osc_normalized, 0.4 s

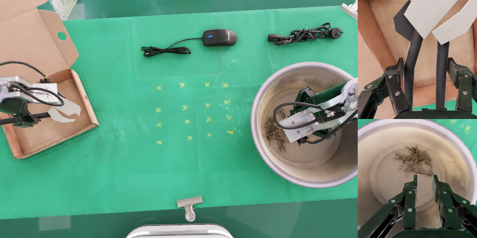R 368 -304 186, 0 12 -99, 89 45 5, 22. L 430 373 81, 4 2 -100, -99 -12 -4, 64. Camera 252 -20 953, 16 0 -99, -2 -100 0

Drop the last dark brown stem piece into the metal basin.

[-0.002, -0.003, 0.000, 0.000, 0.000, 0.000, 0.56, 0.003, 0.004, -0.034, 0.003, 0.004, 0.000, 0.54]
